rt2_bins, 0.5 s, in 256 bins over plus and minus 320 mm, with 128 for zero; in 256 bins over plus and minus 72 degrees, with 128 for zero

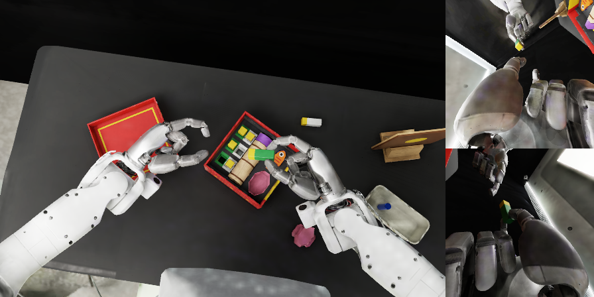R 405 -21 260, 2 100 5, -97 1 23, 14, tips -45 -84 192, -44 -107 194, -26 -77 96, -8 -80 90, 10 -87 79. L 412 114 226, 11 -99 -9, 98 12 -16, 30, tips -48 76 194, -46 114 194, -25 79 99, -6 81 93, 14 87 84. Camera 257 46 1030, 19 3 -98, 18 -98 0

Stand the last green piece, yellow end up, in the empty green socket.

0 128 128 128 128 128 128 255 128 128 128 128 128 128 128 128 128 128 128 128 128 128 128 124 106 136 116 127 123 170 128 128 128 128 128 128 128 128 128 128 128 128 128 128 128
